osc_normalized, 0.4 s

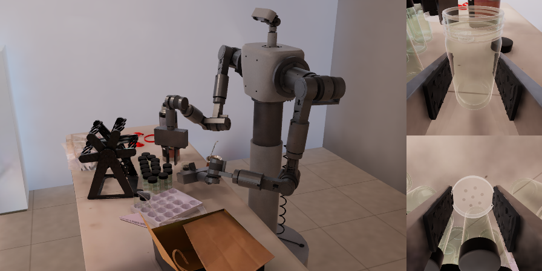R 445 -158 82, 0 3 -100, -75 66 1, 36. L 394 -83 51, 8 -96 -28, -100 -9 1, 36. Camera 939 1680 916, -32 -88 -34, -94 34 0

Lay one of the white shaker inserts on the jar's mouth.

[-0.081, 0.126, 0.168, -0.025, 0.009, 0.122, 0.38, 0.000, 0.000, 0.000, 0.000, 0.000, 0.000, 0.41]
